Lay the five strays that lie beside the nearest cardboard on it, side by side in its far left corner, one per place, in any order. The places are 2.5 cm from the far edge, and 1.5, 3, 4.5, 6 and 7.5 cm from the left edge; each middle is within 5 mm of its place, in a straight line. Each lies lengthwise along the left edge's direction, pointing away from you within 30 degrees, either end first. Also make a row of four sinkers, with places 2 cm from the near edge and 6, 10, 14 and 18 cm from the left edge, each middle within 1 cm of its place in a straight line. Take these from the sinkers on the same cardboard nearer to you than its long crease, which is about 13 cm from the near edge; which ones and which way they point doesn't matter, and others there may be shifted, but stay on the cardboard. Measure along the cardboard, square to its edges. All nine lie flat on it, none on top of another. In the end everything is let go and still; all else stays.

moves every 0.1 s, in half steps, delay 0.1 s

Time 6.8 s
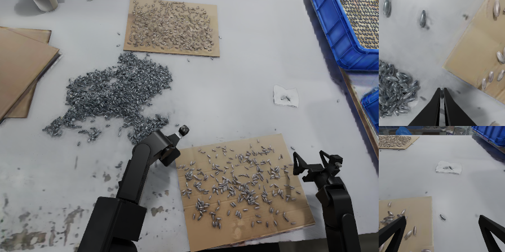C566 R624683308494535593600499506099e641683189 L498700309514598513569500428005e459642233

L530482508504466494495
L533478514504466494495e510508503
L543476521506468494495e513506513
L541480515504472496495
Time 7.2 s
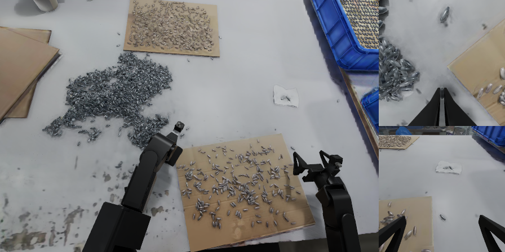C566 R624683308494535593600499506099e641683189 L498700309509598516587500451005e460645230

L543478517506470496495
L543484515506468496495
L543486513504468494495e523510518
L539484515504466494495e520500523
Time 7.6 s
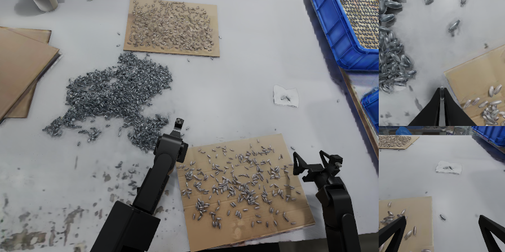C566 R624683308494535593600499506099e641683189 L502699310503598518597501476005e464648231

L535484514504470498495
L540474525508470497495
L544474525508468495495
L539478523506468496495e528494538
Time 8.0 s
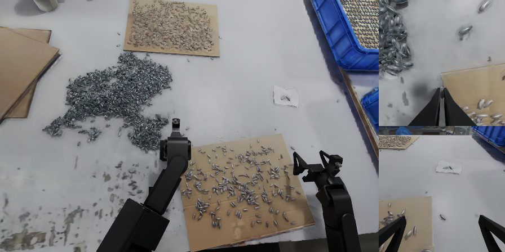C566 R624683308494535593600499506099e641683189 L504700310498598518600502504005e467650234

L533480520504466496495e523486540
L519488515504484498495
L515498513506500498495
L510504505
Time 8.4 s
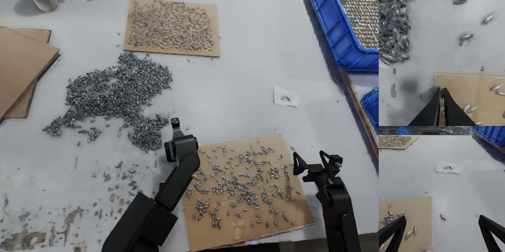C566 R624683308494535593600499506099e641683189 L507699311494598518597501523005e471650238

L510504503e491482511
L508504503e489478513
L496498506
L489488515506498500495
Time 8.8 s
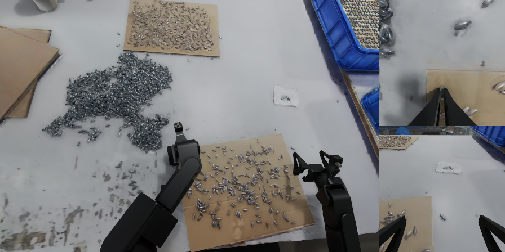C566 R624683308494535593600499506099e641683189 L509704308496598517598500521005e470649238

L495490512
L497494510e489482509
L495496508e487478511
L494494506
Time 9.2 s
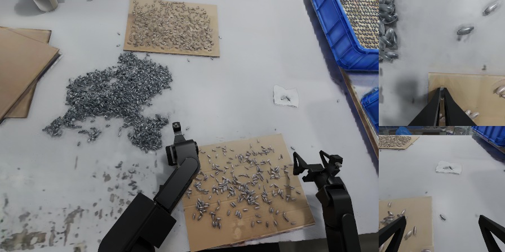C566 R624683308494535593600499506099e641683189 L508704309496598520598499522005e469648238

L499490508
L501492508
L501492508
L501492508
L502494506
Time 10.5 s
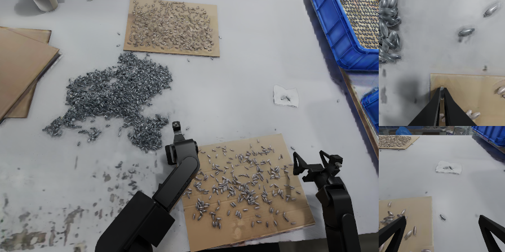C566 R624683308494535593600499506099e641683189 L508703310496598520598500521005e469646239

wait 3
L500500500
L500500498
L498500498500498500514
L500500498500498500507
hold
hold
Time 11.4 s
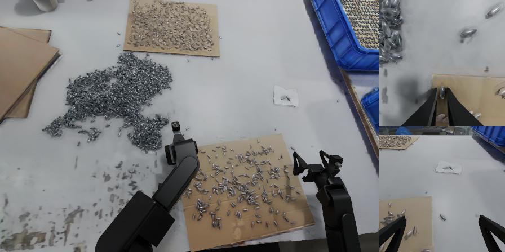C566 R624683308494535593600499506099e641683189 L508703310495598520597500522013e469646239

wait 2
L500494502
L500486506
L499476512e491472517
L499468518e488464523
L493472522504518504513
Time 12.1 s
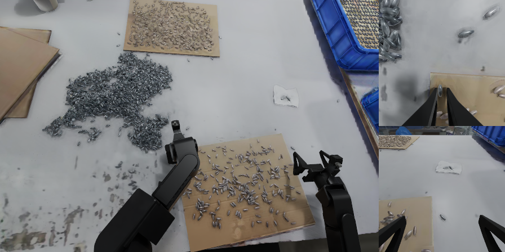C566 R624683308494535593600499506099e641683189 L508701310496598518597499524013e468644241

L495484518504534500513
L493492518502536500508
L490490523502532502500
L490488531502532502500
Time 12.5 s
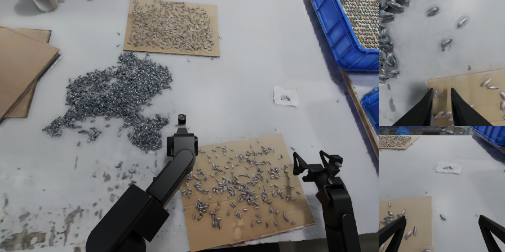C566 R624683308494535593600499506099e641683189 L510698314502598521600498499024e465639242

L490492531502532502500
L484496531502532502500
L484498529500532502500e495464520
L482498531502530502500
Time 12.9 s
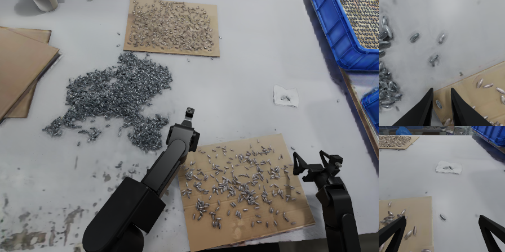C566 R624683308494535593600499506099e641683189 L512696320510597522596497471024e465634246

L482496533502532504500
L482502529500530502500
L490504531500530502500
L496504532500532502500
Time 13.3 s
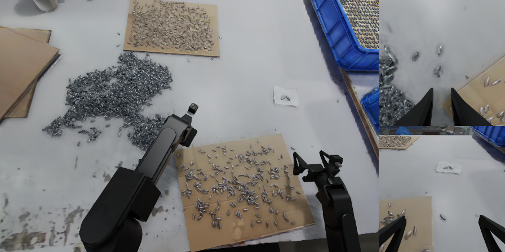C566 R624683308494535593600499506099e641683189 L510695326515597521585498447024e466628250

L506504534502534500500
L504506536502532500500
L494508536502532504500
L494508530502532504500
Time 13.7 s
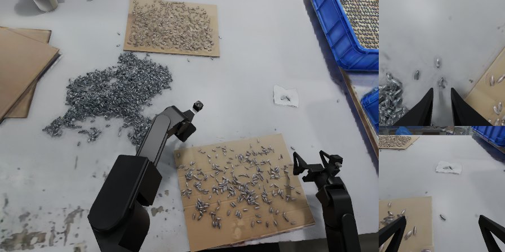C566 R624683308494535593600499506099e641683189 L512696331522596517567498426024e471624256

L494506526502530502500
L493514512500516502500
L490522501
L495524492
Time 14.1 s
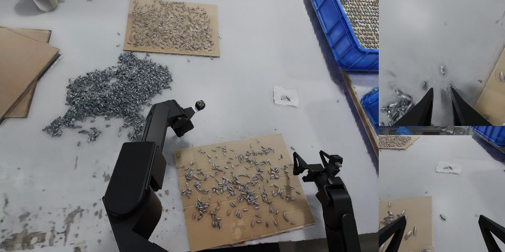C566 R624683308494535593600499506099e641683189 L512696335525596515553500415024e477620263

L501522490
L501524488
L501528486
L501528484
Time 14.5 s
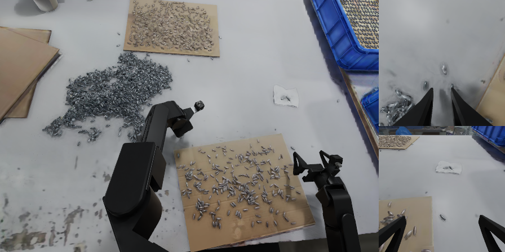C566 R624683308494535593600499506099e641683189 L511698335525595516553500415024e478620262

L501528484
L503522486
L501518488
L501512492
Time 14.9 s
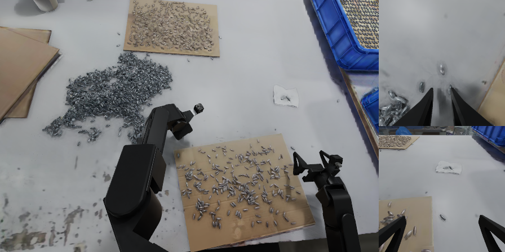C566 R624683308494535593600499506099e641683189 L511700334525596516553500415024e478621262

L501512492
L501512492
L501512492
L502510494
L502506496
L504502498
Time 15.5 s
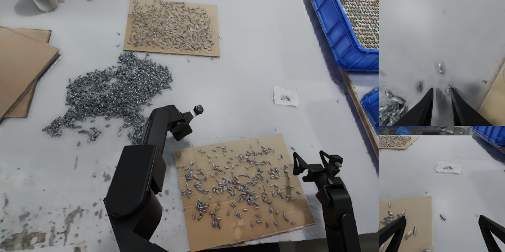C566 R624683308494535593600499506099e641683189 L511702333524596515553500415024e478622262

L504502498
hold
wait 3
L506506494
L511514489496502498500
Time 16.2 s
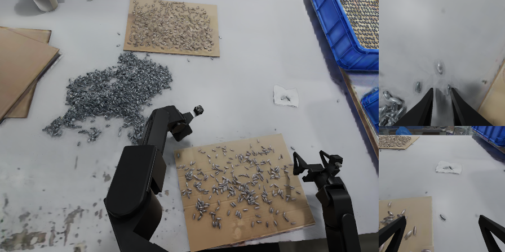C566 R624683308494535593600499506099e641683189 L511702333524596515553500415024e478622262

L511516485
L505516492
L496514494
L492514493
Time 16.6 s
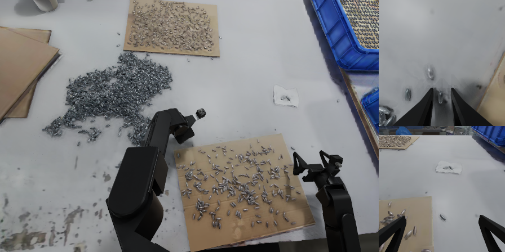C566 R624683308494535593600499506099e641683189 L514705331526596513551498414024e478623262

L494510496
L494510496
L494510496500498502475
L494510496500498502475
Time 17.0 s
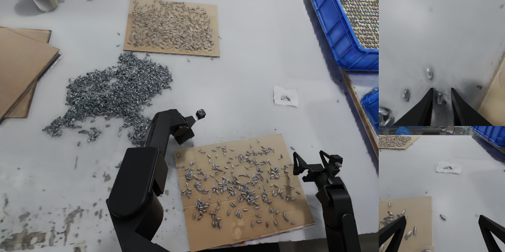C566 R624683308494535593600499506099e641683189 L513705331525596514552499415018e478624262

L497510490498500500489
L495510490498500500495
L497510490496500500495
L495510490496500500495
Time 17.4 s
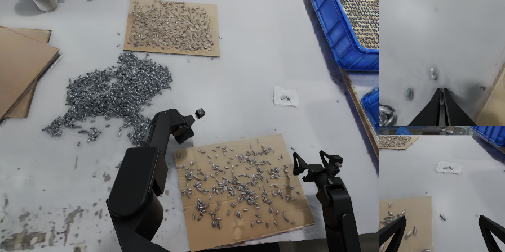C566 R624683308494535593600499506099e641683189 L513705331525596515553499415005e478624262

L496488504
L495466514
L493464514502482500495
L495464514506464500495
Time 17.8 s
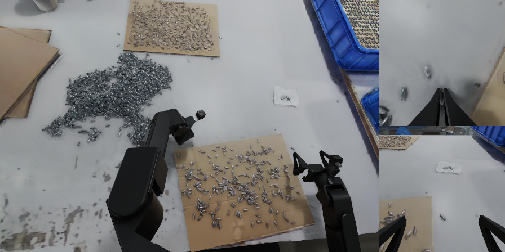C566 R624683308494535593600499506099e641683189 L513705330523596512555497416005e478624261

L509462493506466494495
L507470482504466496495
L509464487504468496495
L515458491506468494495
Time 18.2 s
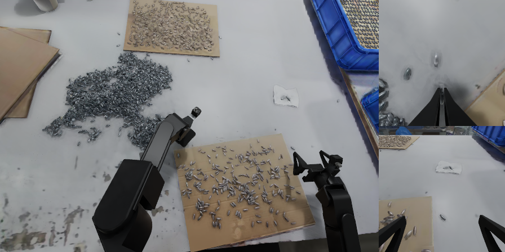C566 R624683308494535593600499506099e641683189 L511703327516597518576499435005e471628254

L511458493506466494495e476524466
L507464488506466494495e480526467
L505470490506464496495
L501468490506466498495
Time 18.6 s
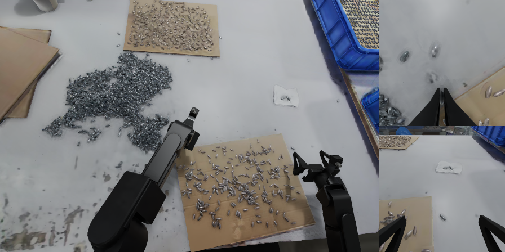C566 R624683308494535593600499506099e641683189 L513701323512597522591498458005e467634248

L500464494508466499495
L499468492506464498495
L499472490504464498495
L503474492506464498495
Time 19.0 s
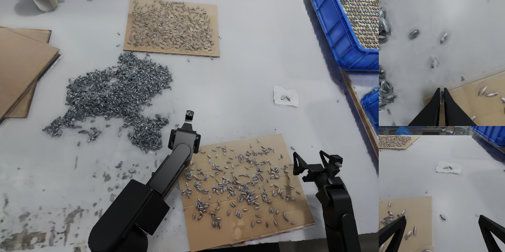C566 R624683308494535593600499506099e641683189 L512700319504597525599500485005e467639244

L508474495506466498495
L516476493504468496495
L520476497506466496495
L518478501506466496495
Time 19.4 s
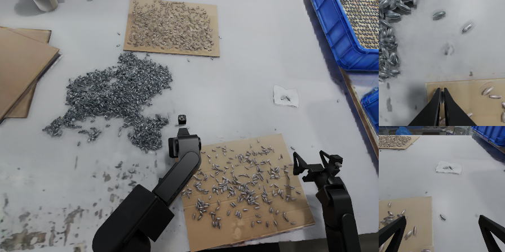C566 R624683308494535593600499506099e641683189 L510699314495597525599502514005e468642243

L514490503504482496495
L510498507504498496495e502496504
L498502504e494492502
L495492508
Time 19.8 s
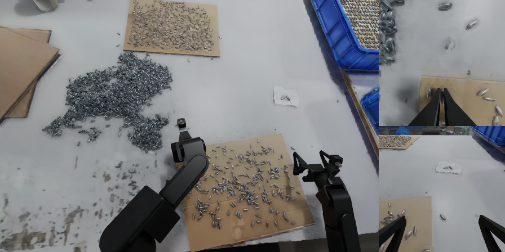C566 R624683308494535593600499506099e641683189 L513701312493597525597500525005e471645243

L489490509
L488494505
L486500501
L488496503
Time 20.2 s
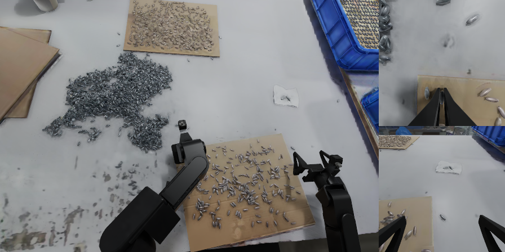C566 R624683308494535593600499506099e641683189 L513702311493596526597500524005e471645243

L489492507
L487494507
L487494507
L488494505
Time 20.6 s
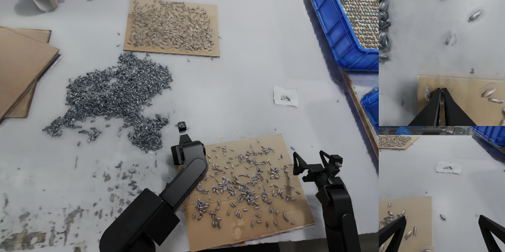C566 R624683308494535593600499506099e641683189 L512703311493596526597500524005e471646242

L490494505
L490494505
L490494505
L492492505
L492492505
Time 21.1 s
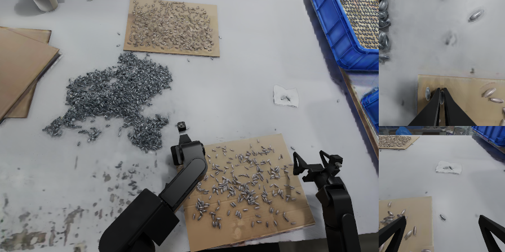C566 R624683308494535593600499506099e641683189 L512703311494596526597500524005e471646242

L496492506
L498494506
L500494506
L500494504
L500496504
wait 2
L498498504502498502495
L495496508506498502495
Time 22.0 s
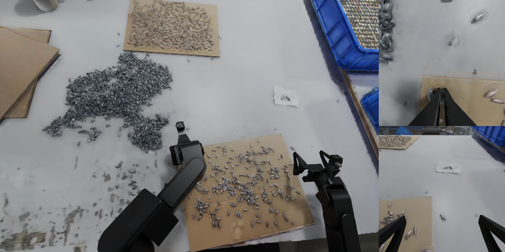C566 R624683308494535593600499506099e641683189 L511703311493596526597500525005e470645241

L497496508504500502514
L500498502502500500507
hold
hold
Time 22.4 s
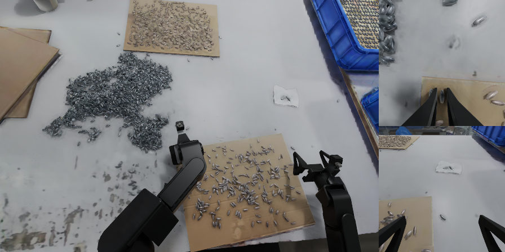C566 R624683308494535593600499506099e641683189 L511703312493596528597500525013e470645241

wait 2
L500492506
L499484508
L499476512
L497468518
L500472524502516502513
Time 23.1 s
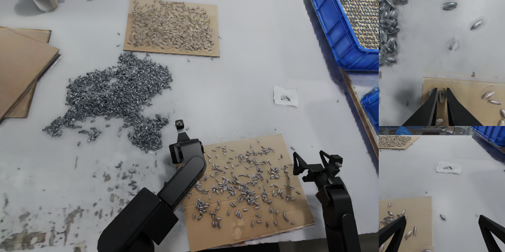C566 R624683308494535593600499506099e641683189 L511701313493596527597499526013e470644242

L504482526502532502513
L504488530500536502508
L500492534498532502500
L497492540498532504500
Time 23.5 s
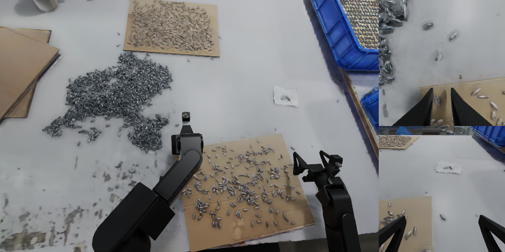C566 R624683308494535593600499506099e641683189 L513697318500596529600499503024e468640244

L497490542498532504500
L497496540498530502500
L499498540498532502500
L503502538498532502500
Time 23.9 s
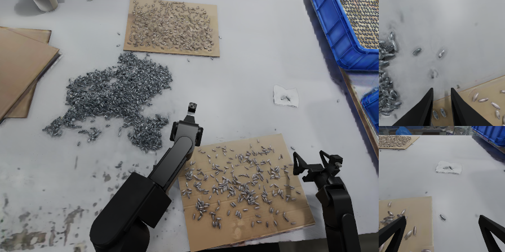C566 R624683308494535593600499506099e641683189 L514695326507596528597500476024e468634249

L507504543498532502500
L517506541498534502500
L519508543498532502500
L515508543498532500500
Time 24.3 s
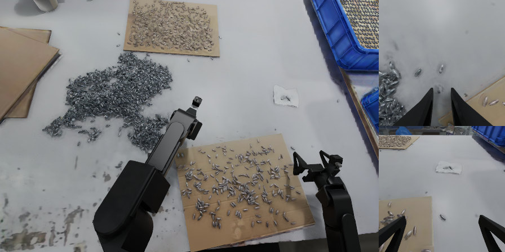C566 R624683308494535593600499506099e641683189 L515695333514596525587500451024e472629255

L509510543498532502500
L506510536496530504500
L504510532496530504500
L499516516498516504500
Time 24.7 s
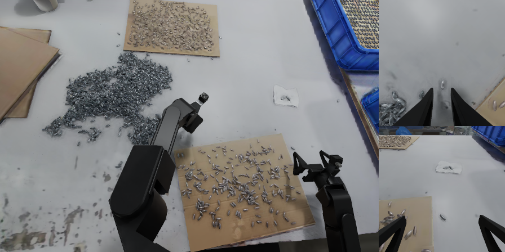C566 R624683308494535593600499506099e641683189 L518696339522596520571498430024e480624262

L494520504
L499524492
L503524490
L503528486
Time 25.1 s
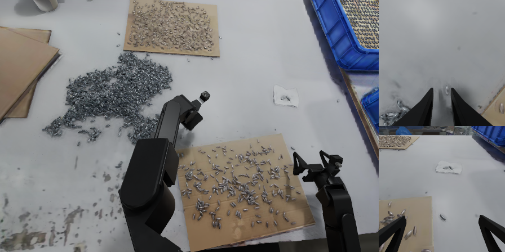C566 R624683308494535593600499506099e641683189 L518697342522596520568500427024e484622265

L501530484
L503528484
L503526486
L503520488
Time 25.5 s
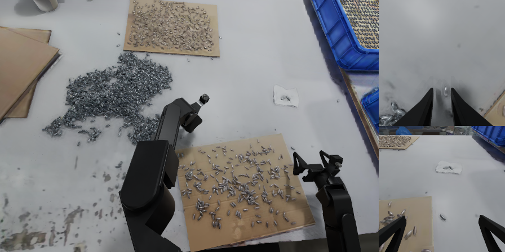C566 R624683308494535593600499506099e641683189 L518700341522596519569499427024e484623265

L503516490
L503512492
L503512492
L503512492
L503512492
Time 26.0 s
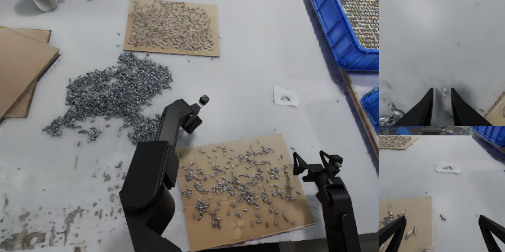C566 R624683308494535593600499506099e641683189 L518701340521596519569499427024e484623265

L504510494
L504506496
hold
hold
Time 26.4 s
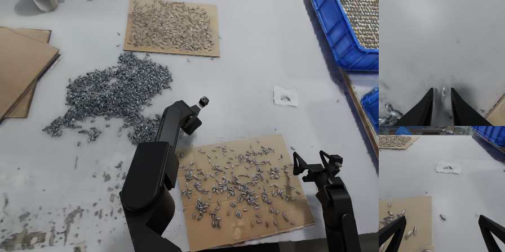C566 R624683308494535593600499506099e641683189 L518702339521596518568499427024e484624265

hold
L498508496
L497516492
L497520490
L501518490
L500512494
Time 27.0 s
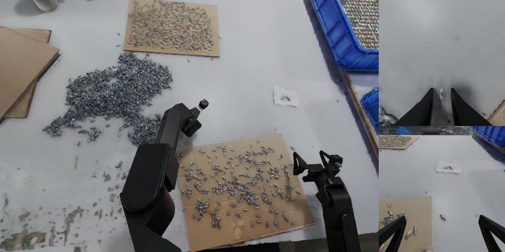C566 R624683308494535593600499506099e641683189 L518705338521596518568499427024e484625264

L500510494
L498512494
L499514492
L501514492498498500475
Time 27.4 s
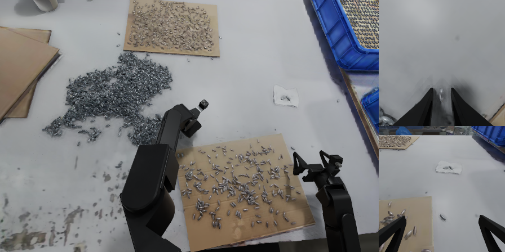C566 R624683308494535593600499506099e641683189 L518705338521596519568500427024e484625264

L501514492498498500475
L497512492498498502488
L497510492496500500495
L497510492498500500495
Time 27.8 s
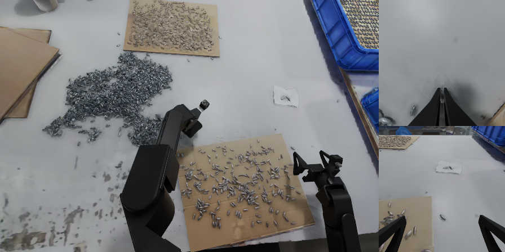C566 R624683308494535593600499506099e641683189 L519705338521596519568500427005e484626264

L496510494498498500495
L496488502
L497466512
L498462506500484500495
L498464498504466498495
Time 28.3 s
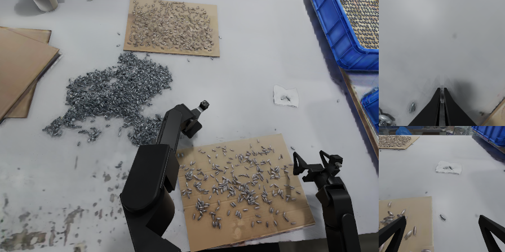C566 R624683308494535593600499506099e641683189 L517705337517597517571500429005e483626263

L510464477505466492495
L515480455501470492495
L519482453502472494495
L519472459504470494495
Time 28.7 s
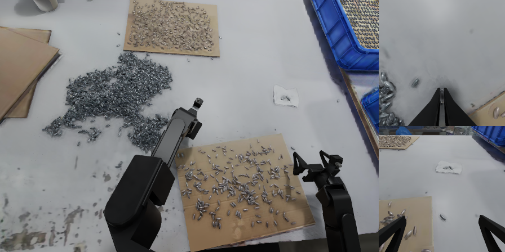C566 R624683308494535593600499506099e641683189 L515701333511597522588501452005e475630257

L517470461504468494495e475534460
L513476461504468494495e480534463
L513484459504468494495
L507484460502468496495
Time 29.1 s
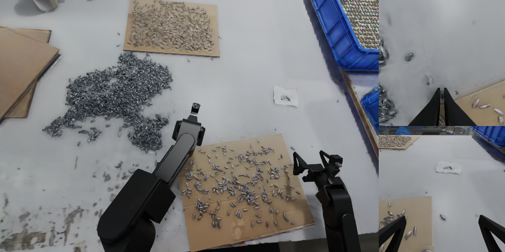C566 R624683308494535593600499506099e641683189 L516698325505597526598501478005e471636250

L505484462502468496495
L502486464504468498495
L504490468502466496495
L506492474502466496495
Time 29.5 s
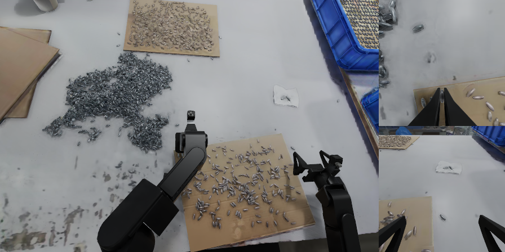C566 R624683308494535593600499506099e641683189 L516697317497596527600501505005e471641246

L507500486504482496495
L517510491
L513514491e500500498
L508506497e498492504
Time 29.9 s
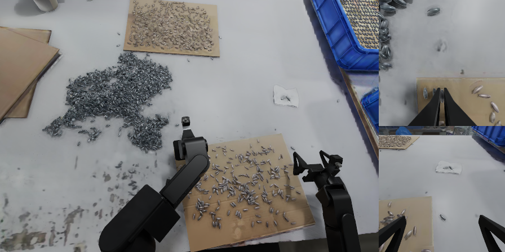C566 R624683308494535593600499506099e641683189 L514700313495596527599501517005e471644244

L502500498
L498498504
L496502500
L496502498
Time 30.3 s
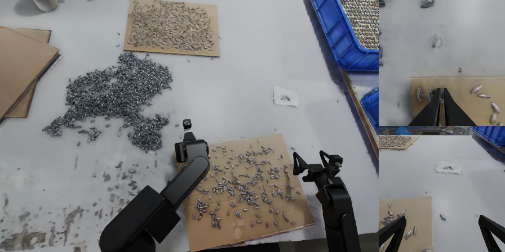C566 R624683308494535593600499506099e641683189 L516702313495596527599500516005e471644243

L494504496
L494508494
L494504496
L492500497
